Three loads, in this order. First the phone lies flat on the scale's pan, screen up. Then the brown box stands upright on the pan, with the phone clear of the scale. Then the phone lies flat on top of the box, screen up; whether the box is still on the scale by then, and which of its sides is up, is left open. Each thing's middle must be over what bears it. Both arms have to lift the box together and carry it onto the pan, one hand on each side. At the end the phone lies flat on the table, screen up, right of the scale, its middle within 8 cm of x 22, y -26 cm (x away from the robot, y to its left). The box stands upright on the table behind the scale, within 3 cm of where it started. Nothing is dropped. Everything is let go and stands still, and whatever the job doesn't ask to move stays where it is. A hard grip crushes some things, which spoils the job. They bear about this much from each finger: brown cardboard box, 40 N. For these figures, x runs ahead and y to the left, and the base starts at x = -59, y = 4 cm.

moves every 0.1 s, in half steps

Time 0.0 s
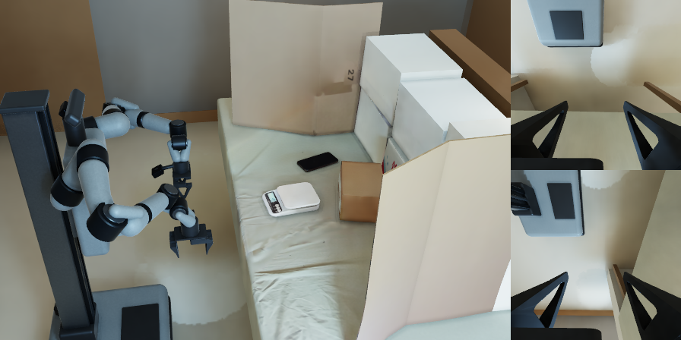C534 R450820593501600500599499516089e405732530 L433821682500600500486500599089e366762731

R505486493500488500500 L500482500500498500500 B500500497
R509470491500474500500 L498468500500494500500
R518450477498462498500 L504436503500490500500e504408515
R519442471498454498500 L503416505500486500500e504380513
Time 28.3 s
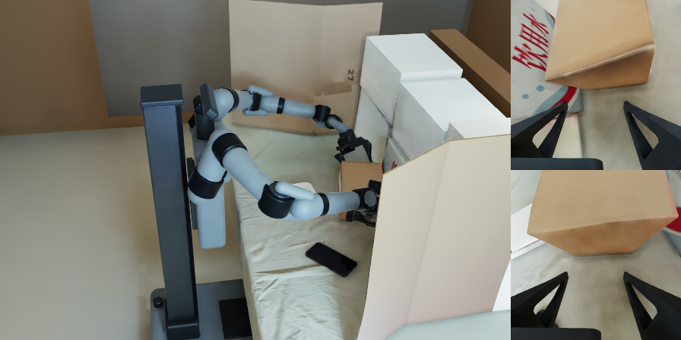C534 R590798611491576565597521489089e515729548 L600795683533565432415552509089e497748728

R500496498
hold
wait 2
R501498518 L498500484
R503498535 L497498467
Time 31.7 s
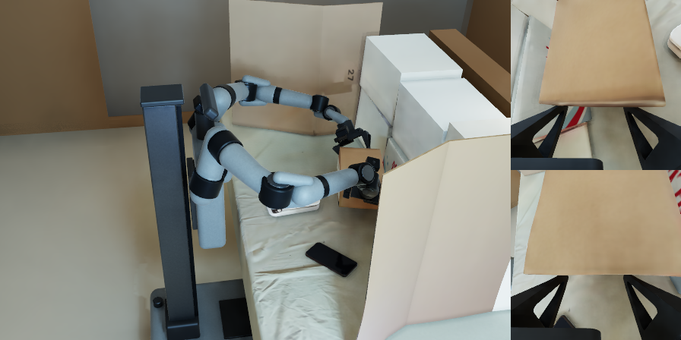C534 R586783621491575565597522489090e514722549 L594781674533566432415552509089e491738731

R426498507 L422504506
R410494506 L404502505
R404492507 L396498506
R400492507 L392496508
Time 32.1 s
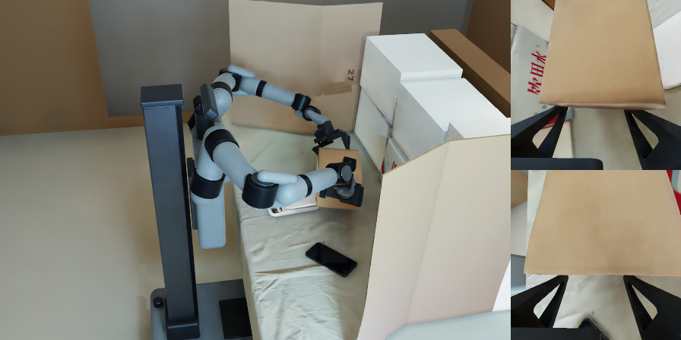C534 R566783623490575565597522489090e503717543 L574782675533566433414551509089e476729736

R400490507 L392494506
R404490507 L394494506
R408492508 L398494506
R426498507 L416500505
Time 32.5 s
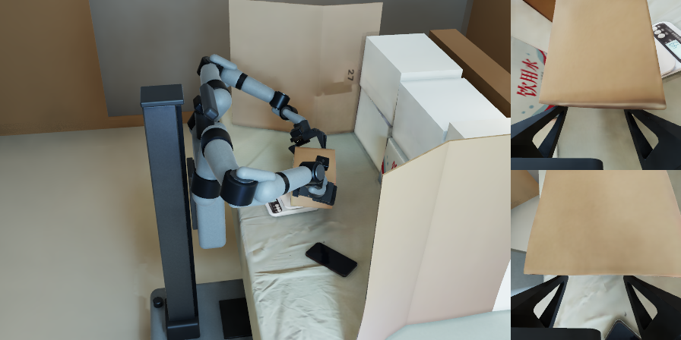C534 R546783624490576565597522488090e490712539 L554782677532566433414551508089e460719736

R443502505 L433506504
R465510505 L455514501
R477518505 L468520499
R490520502 L480520497
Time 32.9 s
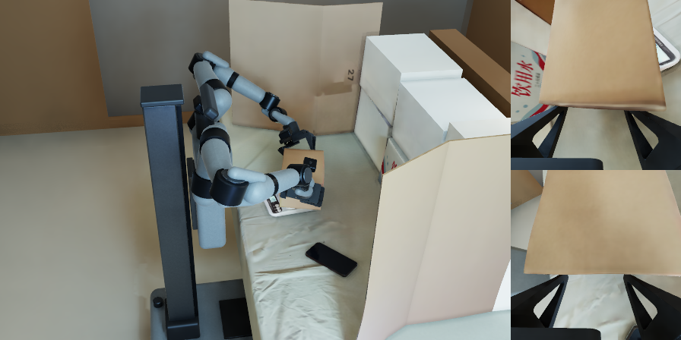C534 R538786625491575565597522488090e485711538 L546784678533566433415551508089e453715734

R494520501 L486522496
R502516502 L493518495
R502514502 L495516495
R503508494e493490507 L497510504
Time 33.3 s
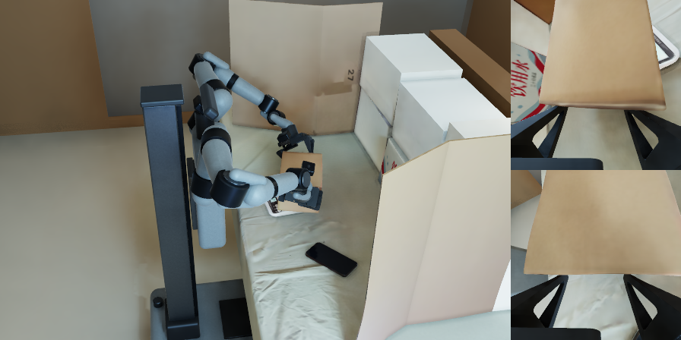C534 R537789625491575565597522488090e485712537 L545787677533566433415551509089e454716734

R502502486e483486507 L498506514
R507492481 L500504524
R506494475 L504506537
R505500470 L504508539
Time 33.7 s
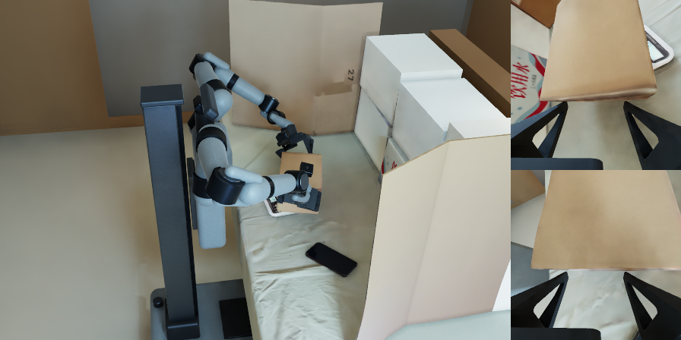C534 R535788623490574566597522490090e482710538 L544787679532565431415552510089e454716735

R505504468 L506506537
R505504479 L504506529
R506502487 L503506523
R504502490 L503506519
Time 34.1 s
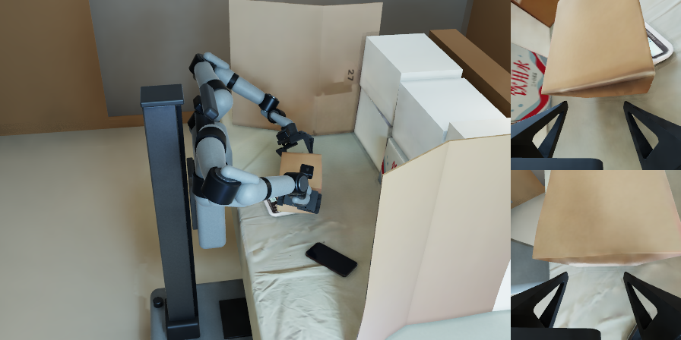C534 R535788620491574566597522489090e480710538 L544787681532565431415552510089e454716735

R504504490 L503506519
R503504492 L503506519
R503504492 L503506519
R503502494 L502504512
R503502494 L501502506
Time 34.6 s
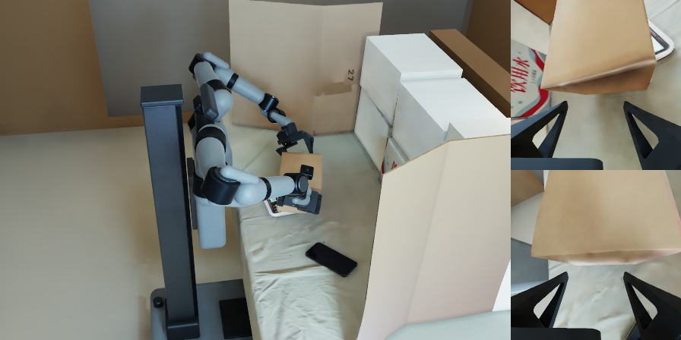C534 R536789620491575566597521489090e479710538 L545788682532565432415552509089e454716735

L499502504
L499502504
hold
hold
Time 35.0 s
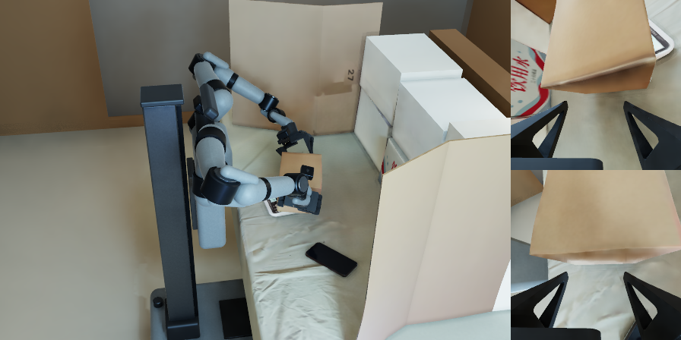C534 R536789619491575566597521489090e480710538 L545788683533566432415552509089e454716734

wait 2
R504498513 L500498486
R508496526 L498496471
R510494528 L498492463
R510494526 L497492465498500498500
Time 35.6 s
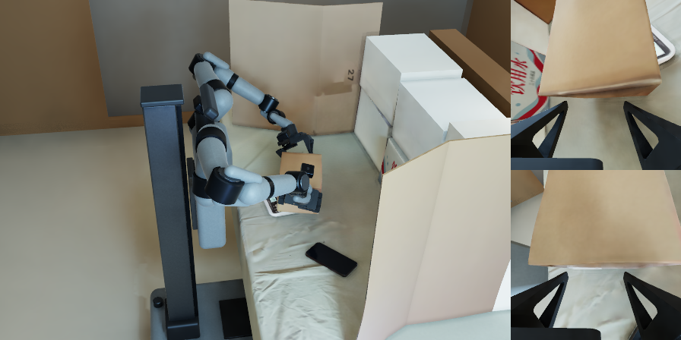C534 R536789622490575566597521490090e482710538 L544788679533566432414551508089e454716734

R509496518 L500494476
R508498515 L499496480
R507490509 L502488488
R505480507 L500480488
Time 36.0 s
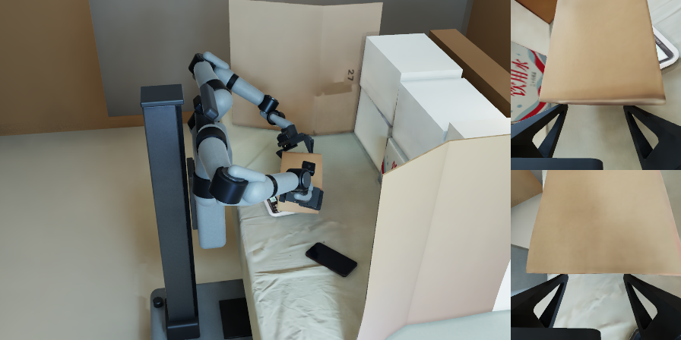C534 R537788624491575565597521489090e484710539 L545787678533566433414551508089e453716734

R501468504e489482508 L498466490
R501458504e482480509 L498458490
R501470506 L498470490
R499490506 L499486492
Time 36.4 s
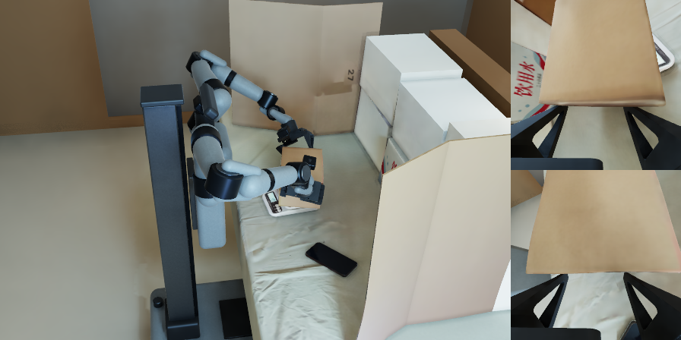C534 R538783624492575565597520489090e481708540 L544782677534566433415551508089e451714733

R497496506 L497494491
R497498506 L497496491
R497498506 L497496491
R497498506 L498496490
R499496504 L499496492
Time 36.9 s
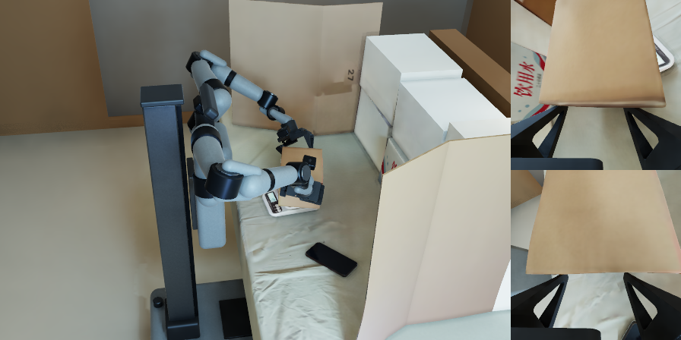C534 R538783624492575565597521488090e482708540 L544782677534566433415551508090e451714733

R501496504 L499496492
R499498504 L499496494
L499498494
L499498494
L499498494
L499498494
L499498494
L499498494
L499498494
L499498494
L499498496
L497498495
R520498499 L515498492
R537498498 L535498493
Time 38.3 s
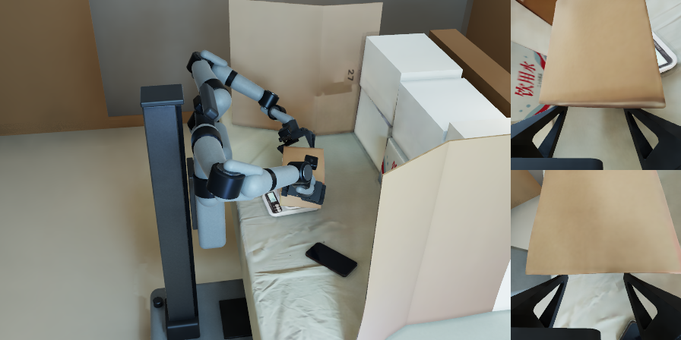C534 R540782624492576565597521488090e484708540 L547781677534566433415552508090e454715734

R567498500 L566500490
R583500501 L584504491
R601500499 L603506490
R605502500 L609508490
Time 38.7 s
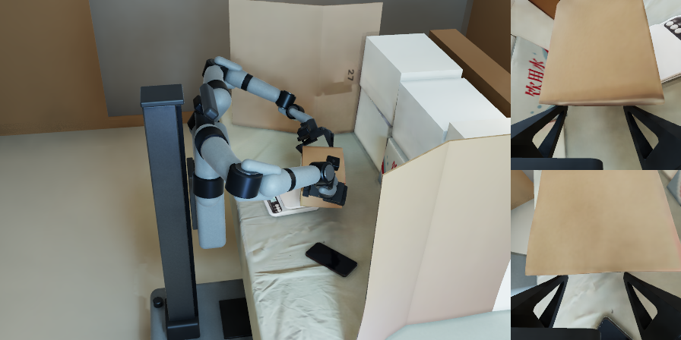C534 R559782622492575565597522487090e496710544 L565780676534566433415553508090e468723736

R611504499 L615508489
R609504499 L613508489
R609510499 L613514489
R607514502 L613520491
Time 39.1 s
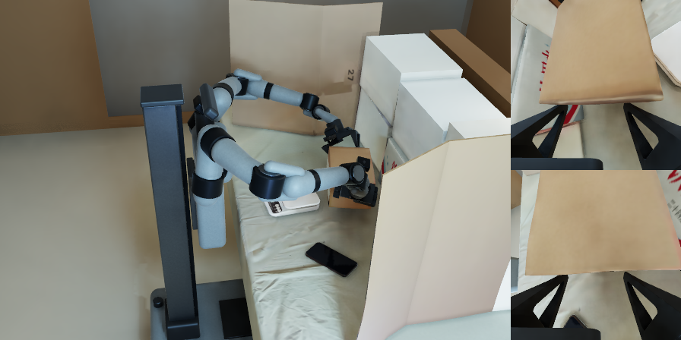C534 R583782620492575566597521487090e510716550 L589780674534565432415552508090e486735734

R574538503 L582544492
R546558505 L554564494
R516562504 L522568499e524552486
R503552507 L508558501e509542493
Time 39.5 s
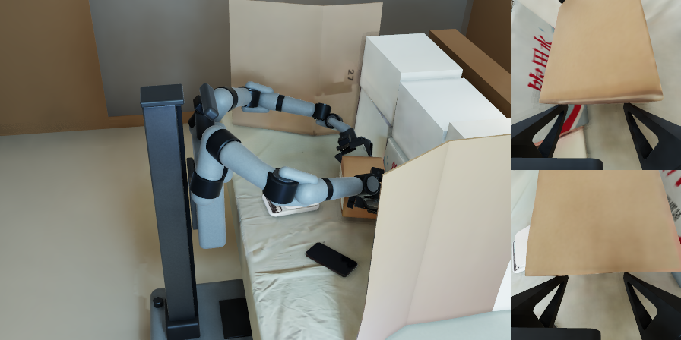C534 R592792620492575565597522487090e519723554 L598790673533565432415552508090e496745729

R499534508 L501542504
R499528504 L504534503
R501522504 L504524503
R500520502 L504522503
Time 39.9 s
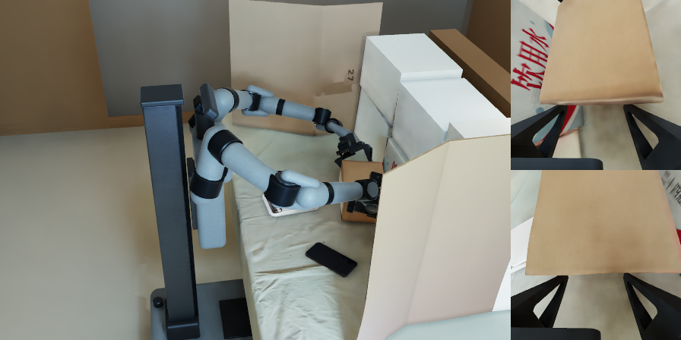C534 R592796620491575566597522488090e520725555 L598794673533566432415552509090e496748729

R499514504 L501516504
R499508504 L502512502
R500508502 L502508502
R500508502e503510496 L502508502
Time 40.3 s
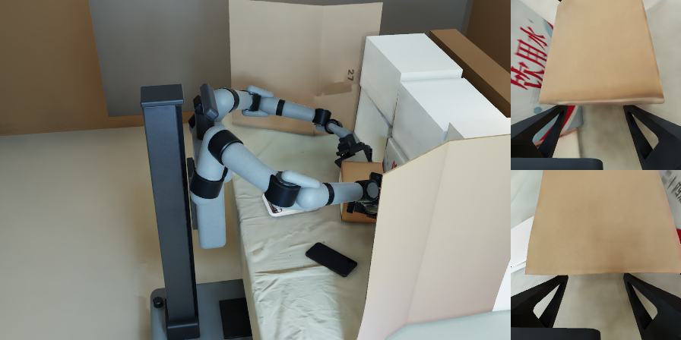C534 R592797620491575566597522488090e520725555 L598795673533566432415552508090e496749728

R500508502e503510496 L502508502
R495508503 L502508502
R496510501 L502508502
R496508501 L502508502
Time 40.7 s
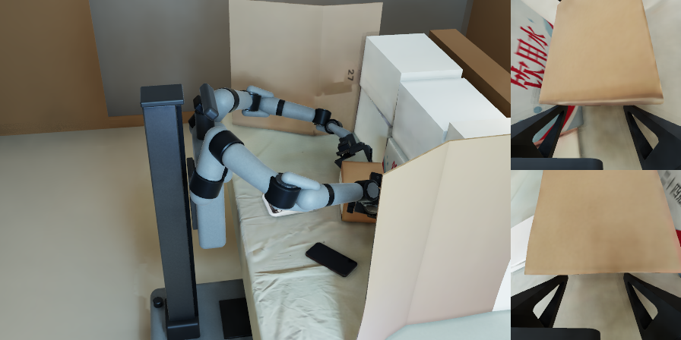C534 R592797620492575566597521488090e520726554 L599795673533565432415552508090e496749728

R496510501 L502508502
R496508501 L500506500
R496508501
R496508501
R496508501
R496508501
R495508491 L501502508
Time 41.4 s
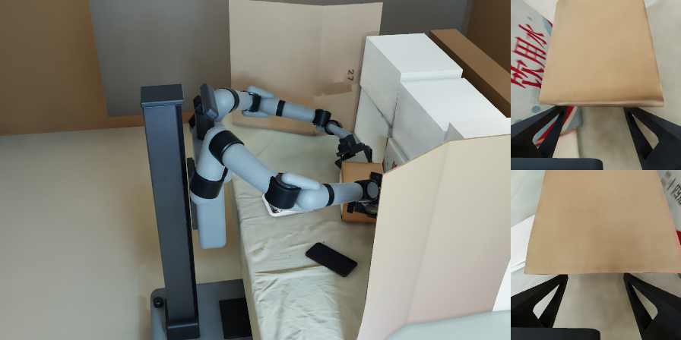C534 R592797620492575566597521488090e520726554 L599795674534565432415552508090e496749728

R494506485 L502502516
R494506473 L504500529
R496502463 L504502541
R492496450494490497500 L502498553
